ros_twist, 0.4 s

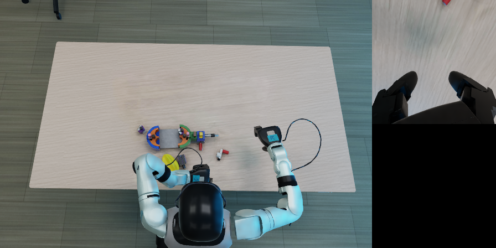R 320 -264 147, 1 1 -100, 90 44 1, 47, tips -13 53 128, -13 109 126, -47 42 56. L 180 -22 58, 32 -12 -94, -33 -94 1, 10, tips 9 71 124, 9 89 127, 46 40 54. Camera 59 57 1200, 30 0 -95, 3 -100 1

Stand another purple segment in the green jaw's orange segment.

right_twist: {linear: {x: 0.000, y: 0.000, z: 0.000}, angular: {x: 0.00, y: 0.00, z: 0.00}}
right_gripper: {position: 0.054}
right_thumb: {thumb_x: 0.000, thumb_y: 0.000, thumb_z: 0.000}
right_index: {index_x: 0.000, index_y: 0.000, index_z: 0.000}
right_middle: {middle_x: 0.000, middle_y: 0.000, middle_z: 0.000}
left_twist: {linear: {x: 0.003, y: 0.000, z: 0.023}, angular: {x: 0.00, y: 0.00, z: 0.00}}
left_gripper: {position: 0.000}
left_thumb: {thumb_x: 0.000, thumb_y: 0.000, thumb_z: 0.000}
left_index: {index_x: 0.000, index_y: 0.000, index_z: 0.000}
left_middle: {middle_x: 0.000, middle_y: 0.000, middle_z: 0.000}
